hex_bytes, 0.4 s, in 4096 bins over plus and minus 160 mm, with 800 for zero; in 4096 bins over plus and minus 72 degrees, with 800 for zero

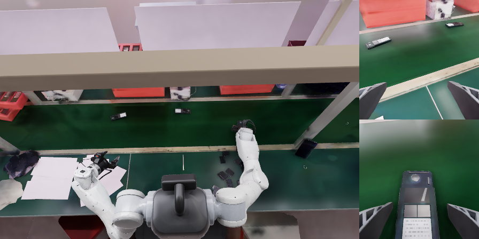R 414 1339 792, 16 71 69, 98 -1 -22, 71. L -429 1179 523, 30 56 77, 93 -1 -36, 80. Camera 1354, -2 84 55, 100 2 0

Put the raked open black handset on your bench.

7E57FF82E80080080019F800800800800800800000
